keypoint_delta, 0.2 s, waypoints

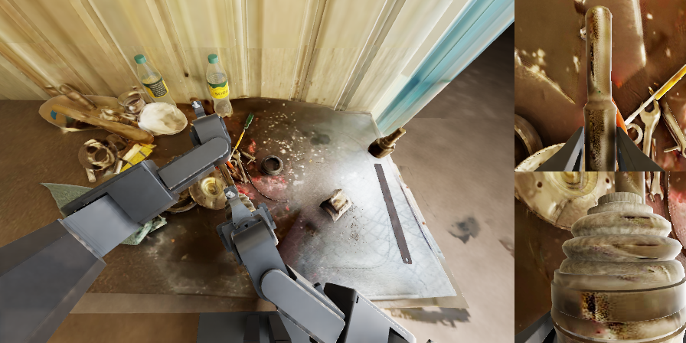R -35 476 118, -18 88 45, 89 -4 45, 81. L -149 453 364, -21 87 44, 90 0 44, 25. Base. Camera 572, 0 87 50, 100 0 0

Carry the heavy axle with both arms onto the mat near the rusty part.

R499490499528493523457499486 L495497500476498491521498514 B500500500
